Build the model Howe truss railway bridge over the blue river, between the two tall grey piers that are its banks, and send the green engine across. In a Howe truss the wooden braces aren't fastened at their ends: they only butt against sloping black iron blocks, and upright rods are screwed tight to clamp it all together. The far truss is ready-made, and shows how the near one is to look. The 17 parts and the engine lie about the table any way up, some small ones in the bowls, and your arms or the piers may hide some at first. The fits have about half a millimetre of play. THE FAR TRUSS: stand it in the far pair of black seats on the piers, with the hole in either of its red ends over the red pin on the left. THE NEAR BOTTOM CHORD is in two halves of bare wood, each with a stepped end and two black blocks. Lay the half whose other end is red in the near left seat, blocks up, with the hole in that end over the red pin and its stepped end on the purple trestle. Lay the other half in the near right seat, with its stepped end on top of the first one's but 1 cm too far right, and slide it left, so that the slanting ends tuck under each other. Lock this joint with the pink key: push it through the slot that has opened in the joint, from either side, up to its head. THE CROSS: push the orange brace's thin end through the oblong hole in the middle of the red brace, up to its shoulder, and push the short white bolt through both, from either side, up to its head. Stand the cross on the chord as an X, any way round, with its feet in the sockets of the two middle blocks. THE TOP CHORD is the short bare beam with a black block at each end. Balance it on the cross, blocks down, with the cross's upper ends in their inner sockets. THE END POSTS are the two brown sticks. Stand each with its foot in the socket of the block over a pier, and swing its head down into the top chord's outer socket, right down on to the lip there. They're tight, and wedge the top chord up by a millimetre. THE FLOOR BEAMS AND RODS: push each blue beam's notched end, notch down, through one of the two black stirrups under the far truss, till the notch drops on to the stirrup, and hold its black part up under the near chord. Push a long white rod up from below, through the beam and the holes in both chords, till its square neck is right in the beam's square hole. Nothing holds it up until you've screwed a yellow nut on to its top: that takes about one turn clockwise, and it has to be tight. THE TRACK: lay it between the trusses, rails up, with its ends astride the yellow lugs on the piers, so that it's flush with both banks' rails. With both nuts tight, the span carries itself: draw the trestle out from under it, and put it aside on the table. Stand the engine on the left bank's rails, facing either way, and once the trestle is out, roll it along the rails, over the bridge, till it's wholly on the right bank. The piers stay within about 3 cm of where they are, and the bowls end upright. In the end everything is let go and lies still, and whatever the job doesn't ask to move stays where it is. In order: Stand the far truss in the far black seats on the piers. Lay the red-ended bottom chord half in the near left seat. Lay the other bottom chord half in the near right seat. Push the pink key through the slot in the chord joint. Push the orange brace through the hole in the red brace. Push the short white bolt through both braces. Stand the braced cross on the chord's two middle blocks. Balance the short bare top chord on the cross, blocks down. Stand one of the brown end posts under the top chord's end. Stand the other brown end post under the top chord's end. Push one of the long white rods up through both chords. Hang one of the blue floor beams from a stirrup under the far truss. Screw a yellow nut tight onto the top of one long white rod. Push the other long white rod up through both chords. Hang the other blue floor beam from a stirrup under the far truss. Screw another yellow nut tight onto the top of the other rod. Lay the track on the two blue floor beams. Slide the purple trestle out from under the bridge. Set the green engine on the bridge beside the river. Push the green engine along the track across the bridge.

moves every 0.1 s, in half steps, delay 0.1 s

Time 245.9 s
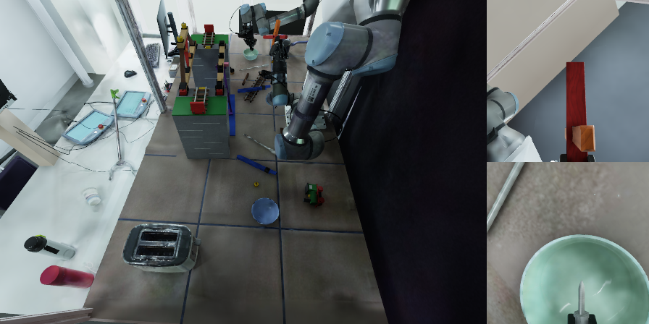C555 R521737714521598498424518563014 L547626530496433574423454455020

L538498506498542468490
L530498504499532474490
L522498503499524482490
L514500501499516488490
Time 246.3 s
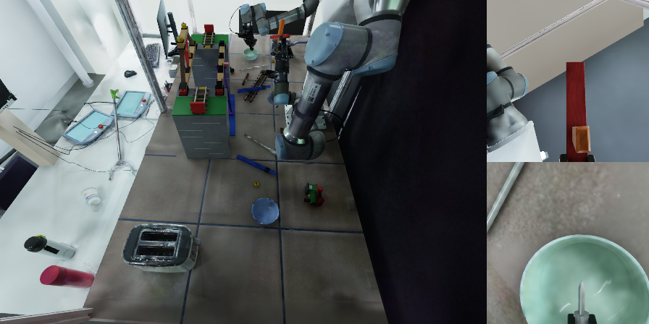C555 R521737714521598498424518563014 L552626531501434575410466471020

L508500500500508494490
L506500500
hold
hold
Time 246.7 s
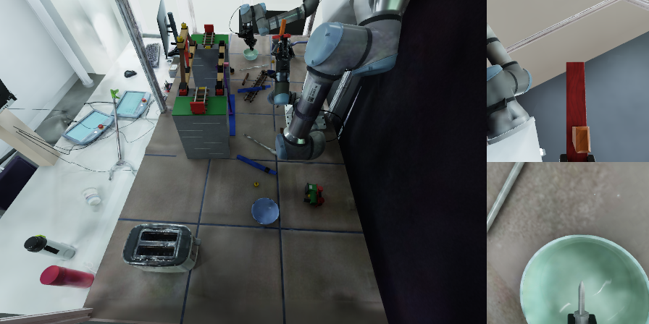C555 R521737714521598498424518563014 L553626531502434575409469474020

hold
R495488480496492502490
R482460431491474513490
R470418361481450523490
R467374294474426535490
R476390321478436531490
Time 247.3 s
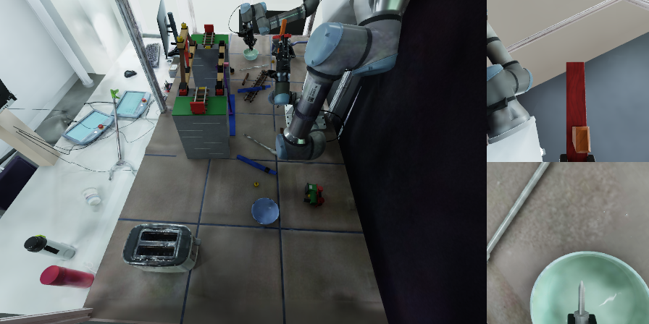C555 R519733707517598497418516555014 L553626531502434575408469475020

R487366294476428535490
R499362298476430535490
R506376321478438531490
R509406367483454523490
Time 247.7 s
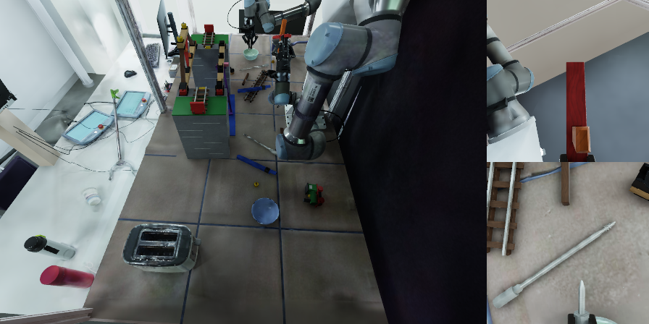C555 R517718683505599490404507527014 L553626531502434575408469475020

R509440417489470515490
R506468456494484506490
R505484478498492502490
R503492490
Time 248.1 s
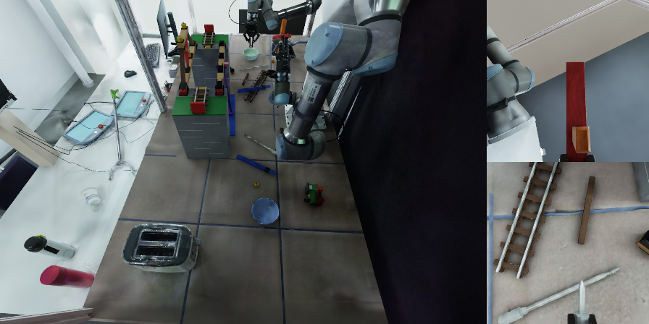C555 R517709671499599485401501512014 L553626531502434575408469475020

R502496494
R500498496
hold
hold
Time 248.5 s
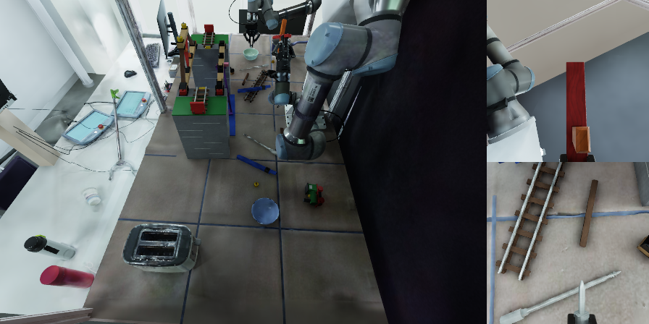C555 R518708670499599485401501510014 L553626531502434575408469475020

hold
R491496486496494504490
R467484442491478513490
R435464369481452525490
R406436285472424542490
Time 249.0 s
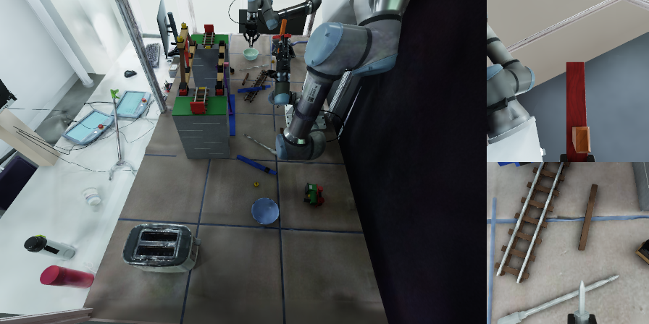C555 R516707667498599483400499507014 L553626531502434575408469475020

R419442308476432537490
R416412240467412550490
R441430299474432537490
R447394227463410552490
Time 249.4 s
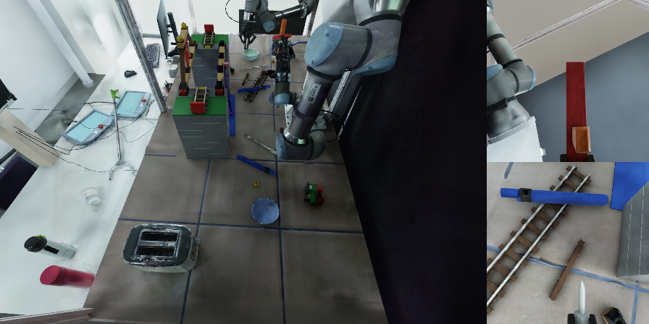C555 R505698638488594468406479474014 L553626531502434575408469475020

R466414288472430542490
R482370213459406556490
R494396276468428546490
R522348210455404563490
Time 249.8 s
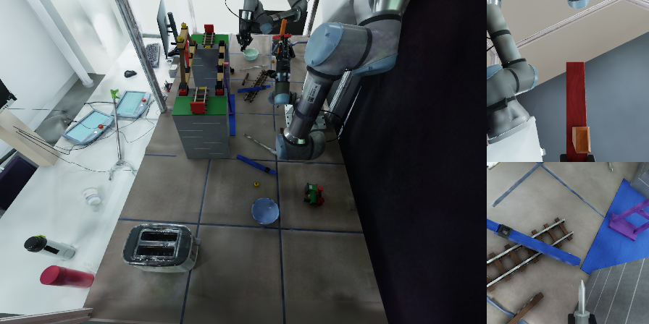C555 R500686608484585450426456449014 L553626531502434575408469475020

R526380278465426548490
R561334226451408565490
R555370295461430548490
R593326259447414563490
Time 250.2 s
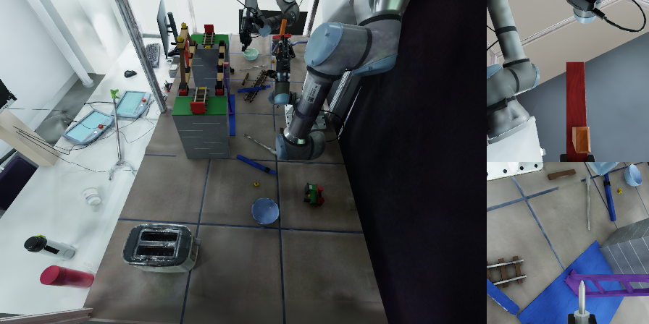C555 R503671582486573434454436439014 L553626531502434575408469475020

R576364320459434548490
R611328298447422561490
R590370353460442546490
R618342343451434555490
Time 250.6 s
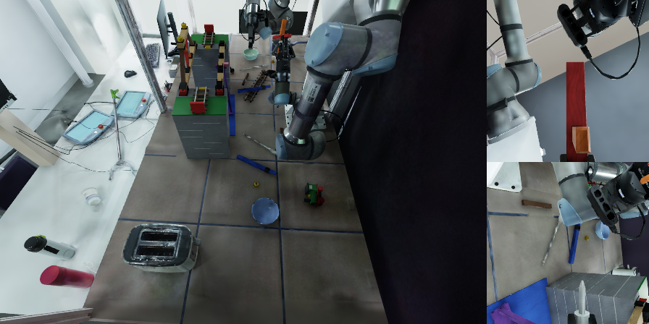C555 R515650553496554416495416446014 L553626531502434575408469475020

R634334352447434557490
R610366388456448544490
R607374404456452542490
R584404433466464532490
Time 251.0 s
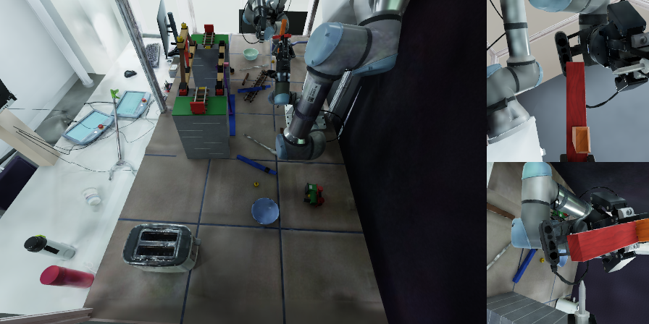C555 R529632537508537407524409466014 L553626531502434575408469475020

R560434455477474521490
R537460474485484513490
R519480487492492506490
R508492494496496504490
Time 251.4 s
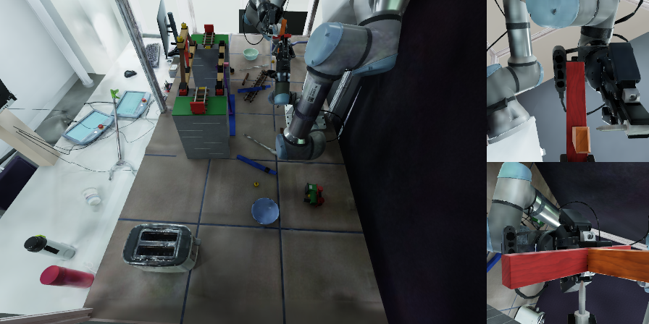C555 R536625532515529406535409477014 L553626531502434575408469475020

R502498498
R500500498
hold
hold
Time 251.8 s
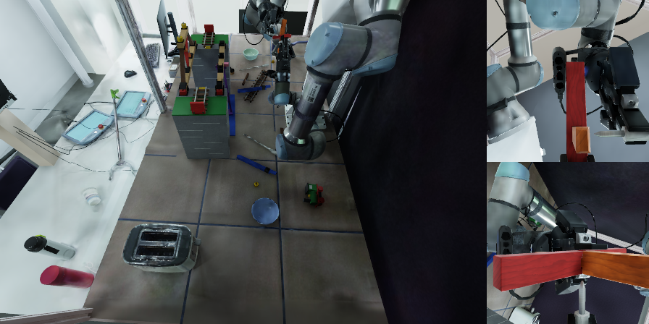C555 R537624532516528405536409479014 L553626531502434575408469475020

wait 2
R502502500504500500490
R504504500506500500490
R512506501508500500490
R518506503508500500490
R518506503
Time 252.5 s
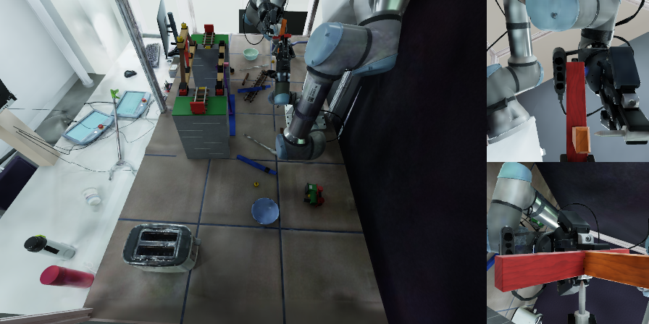C555 R537625532516531406536410477014 L553626531502434575408469475020

R520506505
R520506505
R520506507
R518504505
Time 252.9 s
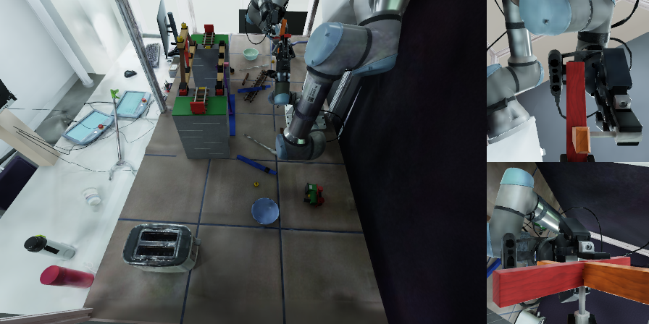C555 R539626532516532407536410475014 L553626531502434575408469475020

R518504505
R518506505
R516506505
R514504505
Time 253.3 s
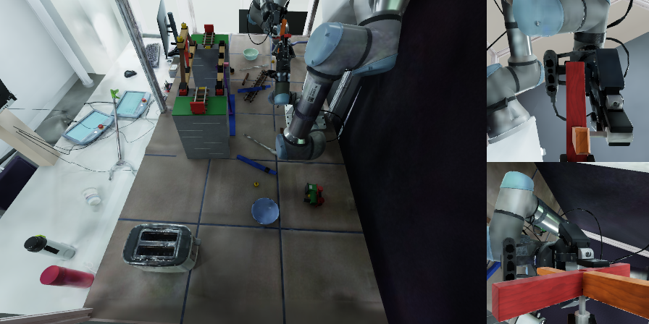C555 R541626533516532407536410475013 L553626531502434575408469475020

R514504505
R512504503
R510502503
R508502504
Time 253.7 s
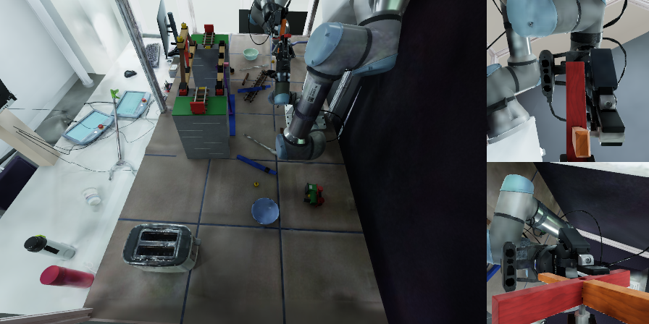C555 R543627533516532407536410475013 L553626531502434575408469475020

R508502504
R508502504
R508502504
R508502504
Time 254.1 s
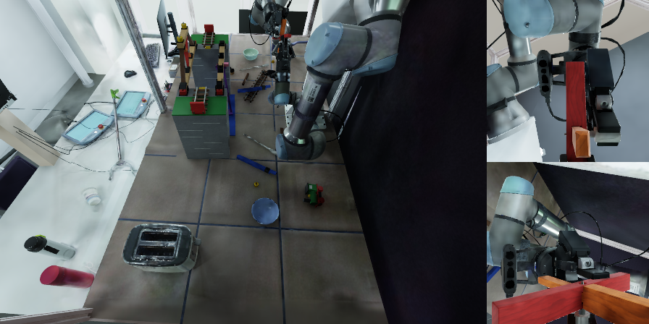C555 R543627533516532407536410475013 L553626531502434575408469475020

R510502503
R510502503
R510502503
R508502504
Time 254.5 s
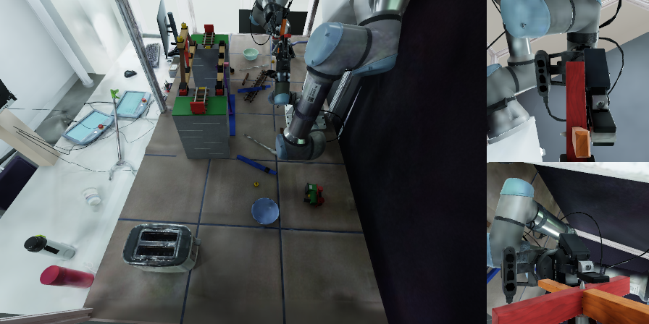C555 R544627534516532407536410475013 L553626531502434575408469475020

R508502502
R506502502
R504502502
hold
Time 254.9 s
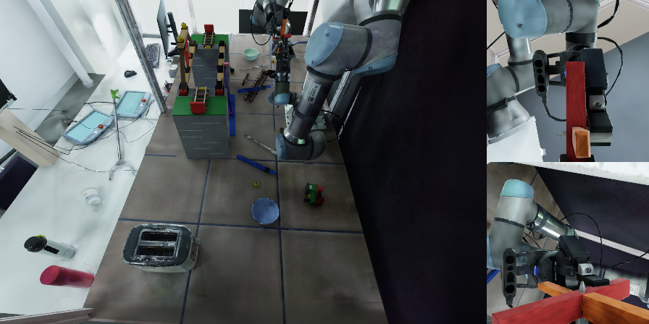C555 R545628534516532407536410475013 L553626531502434575408469475020

hold
R502500502500500500514
R502500502500500500512
R502500502500500500512
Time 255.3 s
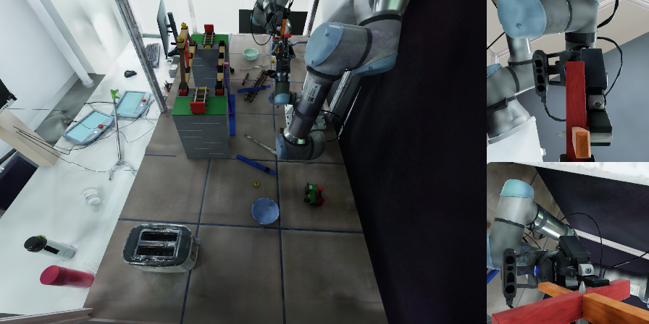C555 R545628534515532407536410475013 L553626531502434575408469475020

R502500500500500500512
R502500500500500500512
hold
hold
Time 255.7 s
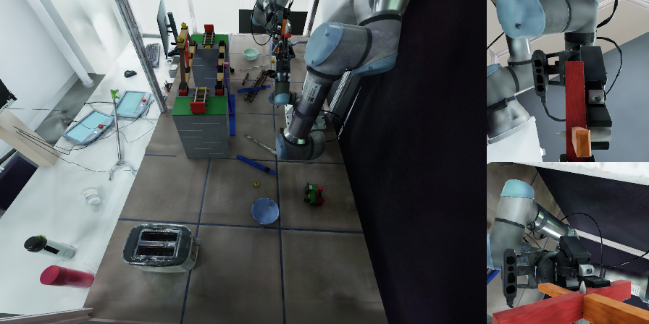C555 R545628534515532407536410475025 L553626531502434575408469475020

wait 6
R499496510
R497494518
R497492524
R496490528
R496490528
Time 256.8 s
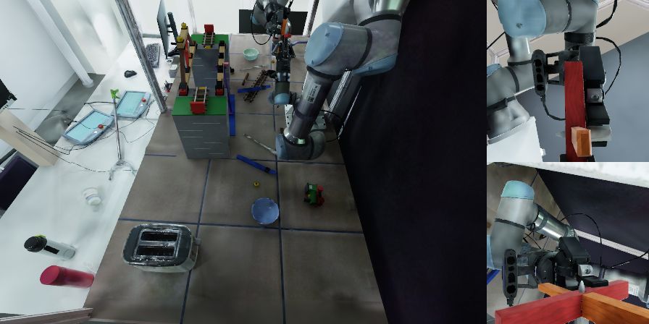C555 R546627536516532407536410475025 L553626531502434575408469475020

R494490528
R493490526
R493492524
R493492522
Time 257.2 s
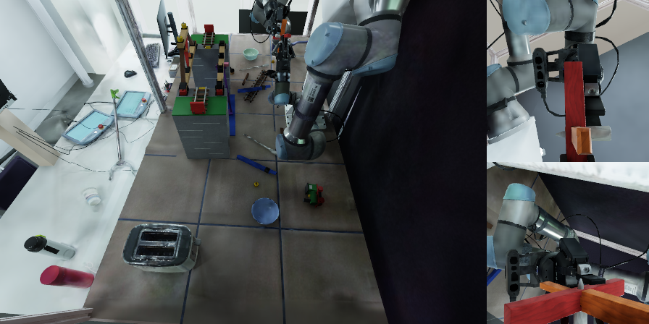C555 R545626539516532407536410475025 L553626531502434575408469475020

R495494518
R495494516
R495494514
R495494514
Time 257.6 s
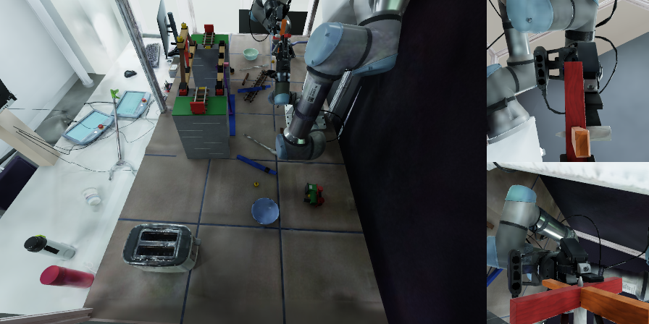C555 R545625541516532407536410475025 L553626531502434575408469475020

R495494512
R495494512
R495496512
R497496510
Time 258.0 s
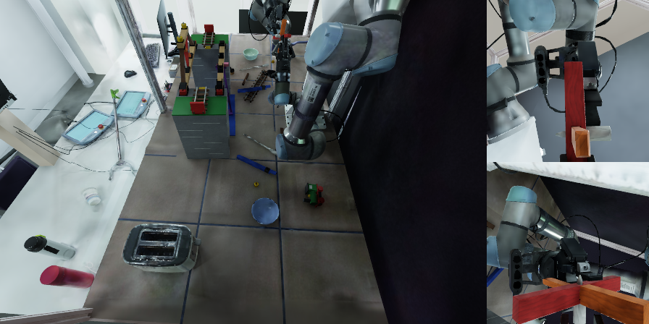C555 R545625542516532407536410475025 L553626531502434575408469475020

R497496510
R497496510
R497496510
R494496508
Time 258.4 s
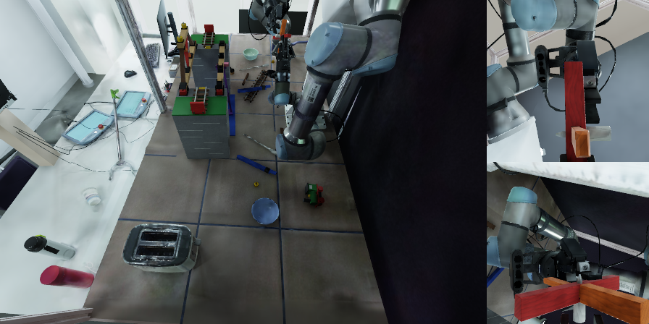C555 R544624544516532407536410475025 L553626531502434575408469475020

R494496508
R494496508
R494498508
R494498508
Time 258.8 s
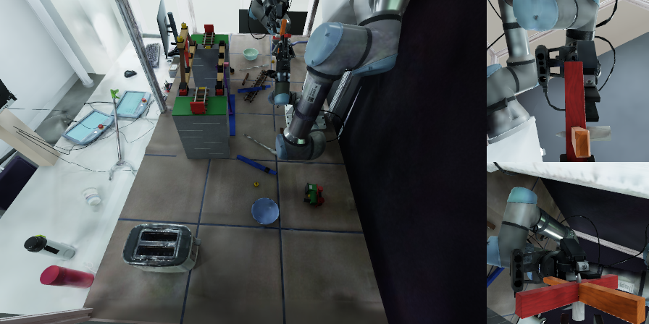C555 R544624544516532407537410475025 L553626531502434575408469475020

R494498508
R494498506
R494500506
R496500504
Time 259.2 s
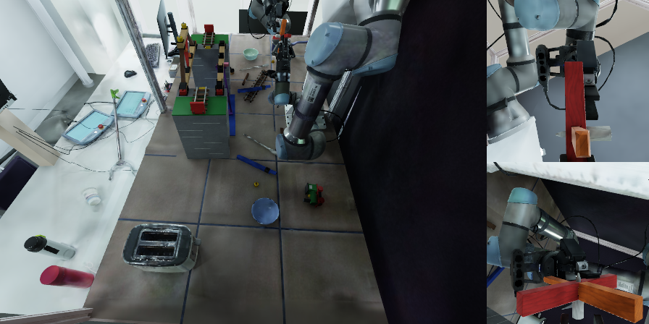C555 R544624545516532407537410475025 L553626531502434575408469475020

R496502502
R496502502
R496500500
R496500500
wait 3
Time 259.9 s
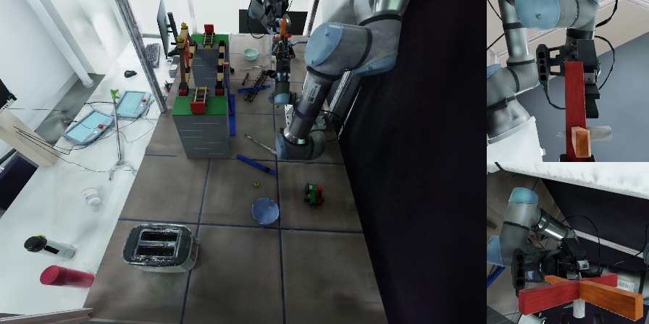C555 R544624546515532407536410475025 L553626531502434575408469475020

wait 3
R482506495502504496500
R429522486505518484500
R350546476512538467500
R262570473517562451500
R291562479516554457500
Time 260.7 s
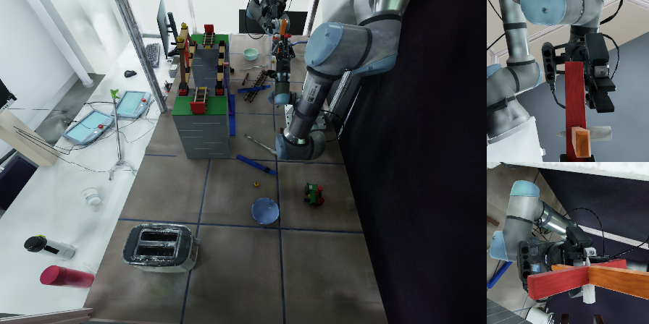C555 R533627544509534407526409469025 L553626531502434575408469475020

R233574489517570447500
R299554495512554461500
R246564510511568451500
R211570528509580445500
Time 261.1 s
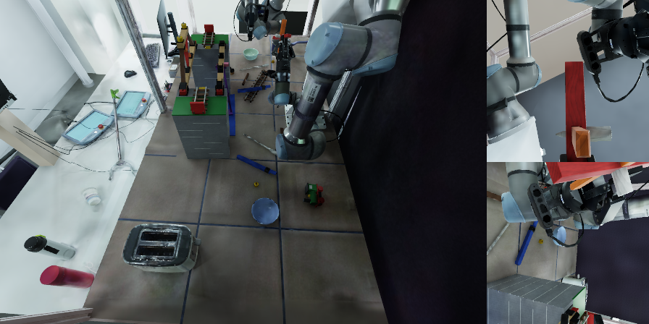C555 R507634542494540408501408460025 L553626531502434575408469475020

R261556527508566456500
R246556542505572454500
R266548549502568458500
R304538547500558464500
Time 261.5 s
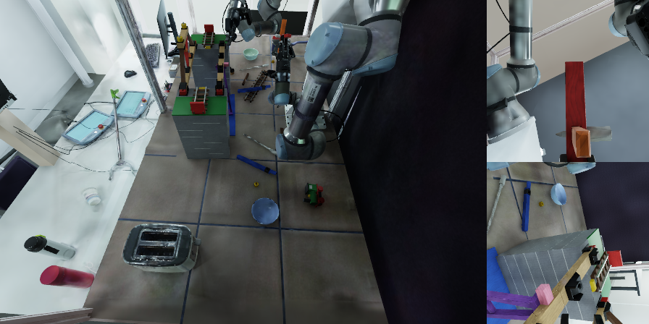C555 R473642545474547415468413462025 L553626531502434575408469475020

R360526538499542474500
R415516525499526484500
R455508515500514492500
R478504507500506496500
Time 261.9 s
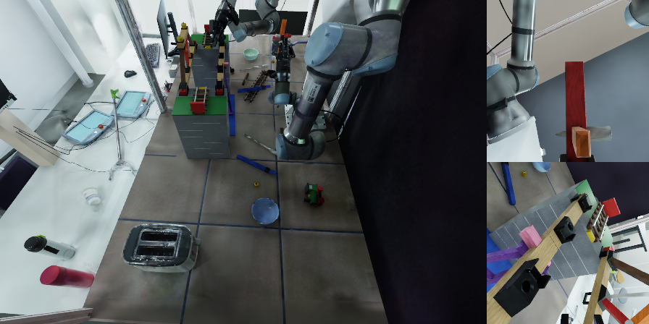C555 R457645549466549420454417468025 L553626531502434575408469475020

R490502505
R496500502
hold
hold
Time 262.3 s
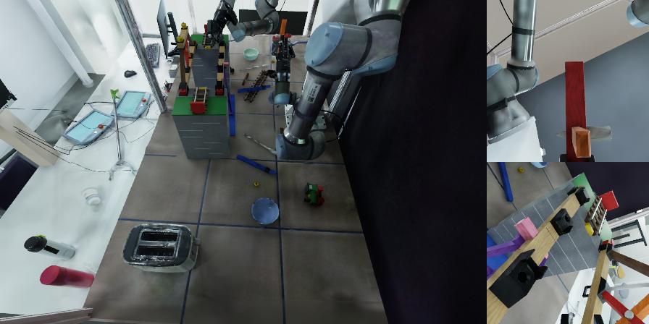C555 R455646550465550421452418470025 L553626531502434575408469475020

hold
L496500504498500502490
L491496515492500506490
L480494531483500517490
L467490548471500528490
L449490563460500536490
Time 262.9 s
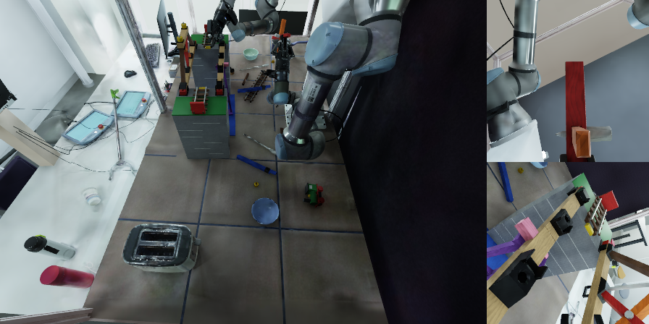C555 R455646550465550421452418469025 L552626533504438578410464476020

L430492574448498545490
L408496577439498549490
L386502570431496552490
L365506558423496550490
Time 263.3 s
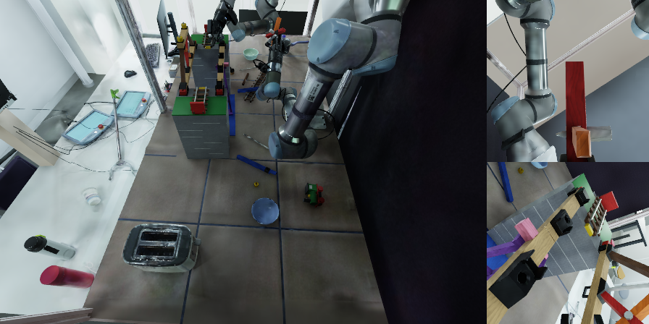C555 R456646550465550421452418469025 L545625541513455588417446484020

L346508537416494545490
L332506513414492539490
L325500486414490531490
L326492462415488523490
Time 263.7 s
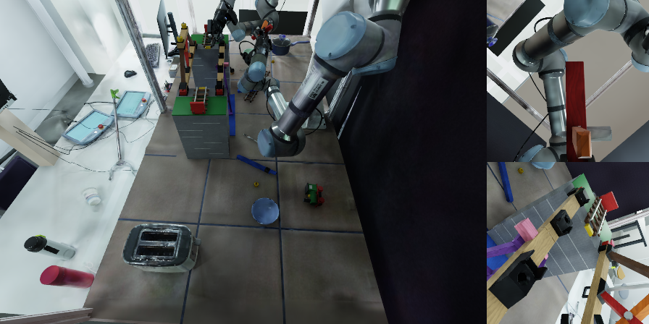C555 R456645550465550421452418469025 L525626547516494599431428507020

L334484439419486514490
L350474424426486508490
L369468415436486502490
L391464416446486499490
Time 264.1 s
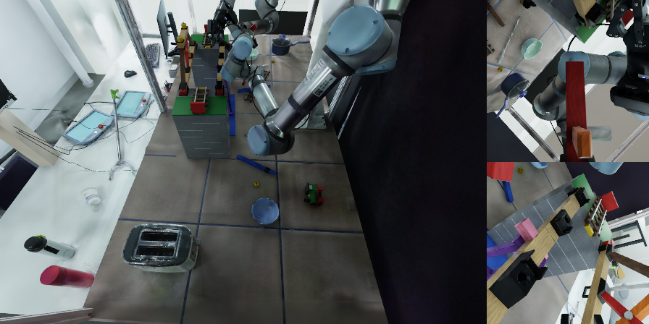C555 R456646550465550421452418469025 L505625540510528595435429528020

L416464425458488496490
L441470443470490496490
L464478462482494497490
L481486477490496499490
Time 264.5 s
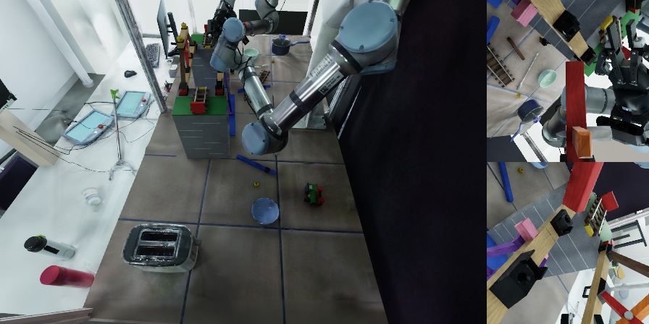C555 R456646550465550421452418469025 L496621533506543590433435535020

L489492489
L496494494
L498496498
L500496498
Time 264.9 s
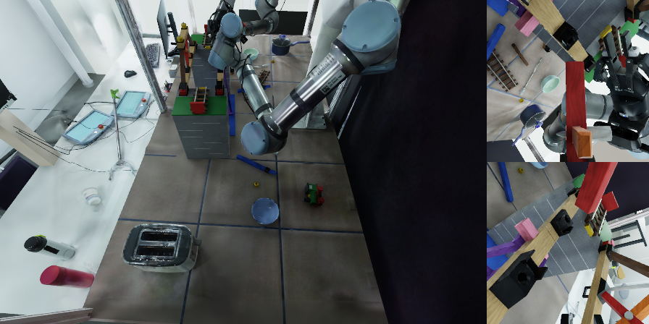C555 R456646550465550421452418469025 L494620531505545589432437537020

hold
hold
L498500502498500498490
L490502507496496496490
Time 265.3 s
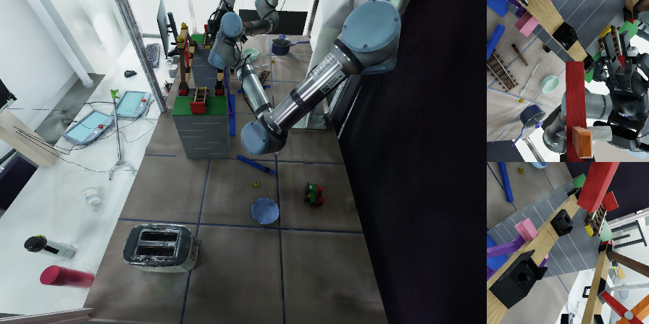C555 R456646550465550421452418469025 L494620530505546589432437537020

L477506515491492490490
L463512522485484487490
L448518529479476481490
L438524533473470475490
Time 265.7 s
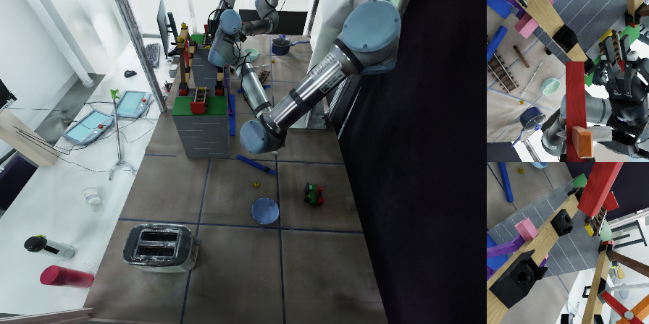C555 R456646550465550421452418469025 L491620532504549587428441536020

L428528534466464470490
L424532532462460466490
L421536528460458464490
L425538522458454462490
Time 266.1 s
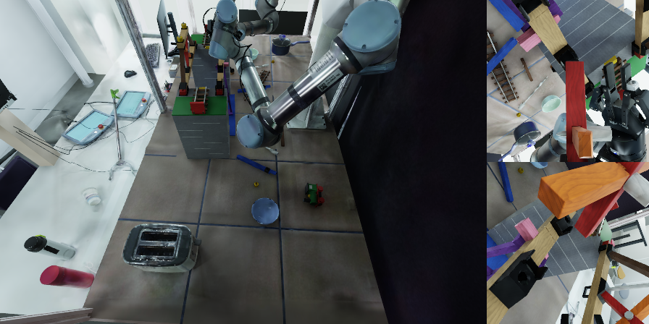C555 R456646550465550421452418469025 L484623536499559581418453533020

L431540514456454460490
L438540505456452460490
L448540497456454460490
L457536488458456462490
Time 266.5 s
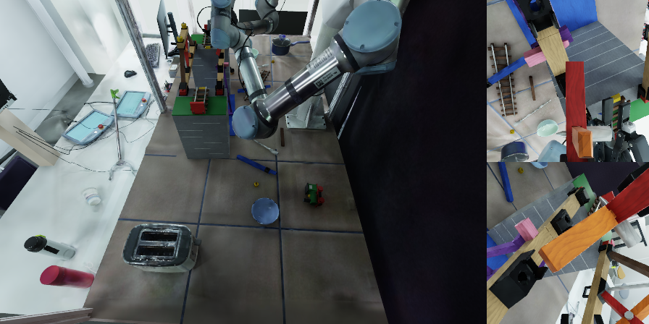C555 R456646550465550421452418469025 L476627538495573568407473523020

L467532484460458466490
L477528481464462470490
L485524479469468474490
L489518481475474477490
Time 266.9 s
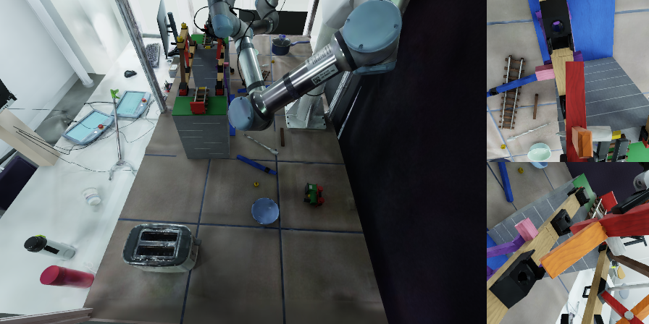C555 R456646550465550421452418469025 L471631536496585553401491507020

L493514484481480483490
L495510490489486489490
L498506494494492494490
L498504498496496496490
